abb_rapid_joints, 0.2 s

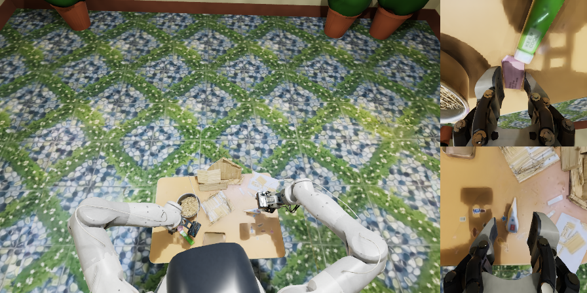R joints 11 -31 -43 -88 -48 -52 -10, 401 -212 123, -3 68 -73, 100 8 4, 44. L joints 4 -56 42 -104 44 -26 -39, 314 186 12, 0 0 -100, -92 39 0, 29. Camera 72 -11 1275, 49 -1 -87, 1 -100 2
T_ROB_R: MoveAbsJ [10.9,-30.9,-43.2,-88.0,-47.6,-51.7,-10.2], vmax, fine, tool0;
T_ROB_R: g_MoveTo 44.3;
T_ROB_L: MoveAbsJ [3.8,-56.5,42.3,-103.7,44.2,-26.4,-38.5], vmax, fine, tool0;
T_ROB_L: g_MoveTo 28.9;

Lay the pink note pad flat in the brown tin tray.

T_ROB_R: g_MoveTo 43.6;
T_ROB_L: MoveAbsJ [3.7,-56.2,42.5,-103.8,44.5,-26.5,-38.4], vmax, fine, tool0;
T_ROB_L: g_MoveTo 17.0;
